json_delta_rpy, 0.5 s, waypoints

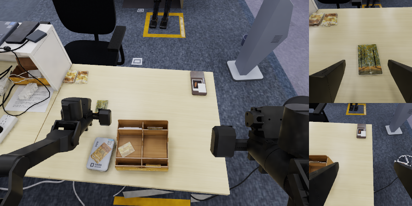R 355 -250 304, 76 -1 -65, 0 -100 1, 86. L 558 227 63, 81 -1 -58, -4 -100 -3, 67. Camera 156 -41 696, 57 1 -82, 2 -100 0

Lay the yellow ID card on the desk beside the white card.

{"right": {"rotation": {"roll": 0.1, "pitch": 0.0, "yaw": 0.0}}, "left": {"position": {"x": -116.9, "y": -42.2, "z": -4.2}, "rotation": {"roll": 3.9, "pitch": 25.2, "yaw": -23.2}}}
